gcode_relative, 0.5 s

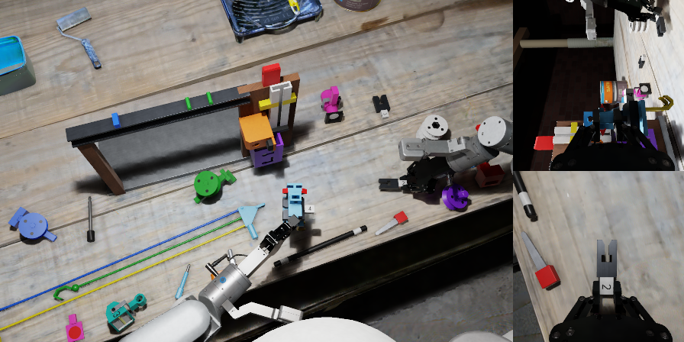R 394 -426 34, 13 47 -87, 95 -32 -3, 16. L 347 -114 178, 45 -90 1, 2 -1 -100, 16. Camera 119 34 1067, 37 -12 -92, -31 -95 0

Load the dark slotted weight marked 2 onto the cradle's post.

T1 G91 G1 X-19.1 Y72.6 Z62.2 A0.0 B-0.1 C0.1 S0.0
T2 G91 G1 X0.0 Y0.0 Z0.0 A0.0 B0.0 C0.0 S0.0
